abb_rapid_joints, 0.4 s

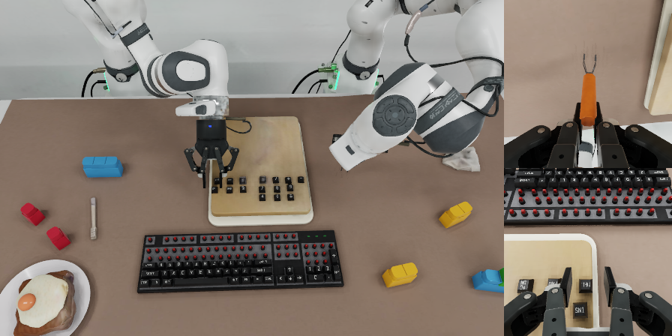R joints -21 15 57 -134 -103 144 122, 519 -93 65, 73 0 -68, -1 -100 0, 38. L joints 44 58 -88 -101 41 74 -39, 461 268 122, -49 10 -86, -21 -98 0, 13. Camera 1059 -31 876, -58 4 -81, 4 100 2
T_ROB_R: MoveAbsJ [-21.2,15.4,57.1,-133.9,-103.0,143.5,121.8], vmax, fine, tool0;
T_ROB_R: g_MoveTo 37.9;
T_ROB_L: MoveAbsJ [44.1,57.9,-87.9,-100.6,40.6,74.2,-39.3], vmax, fine, tool0;
T_ROB_L: g_MoveTo 13.5;

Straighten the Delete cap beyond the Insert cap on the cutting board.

T_ROB_R: MoveAbsJ [-20.4,17.7,56.5,-133.6,-105.6,141.8,123.3], vmax, fine, tool0;
T_ROB_R: g_MoveTo 38.1;
T_ROB_L: MoveAbsJ [52.5,57.6,-91.6,-112.2,39.8,78.8,-43.1], vmax, fine, tool0;
T_ROB_L: g_MoveTo 0.0;
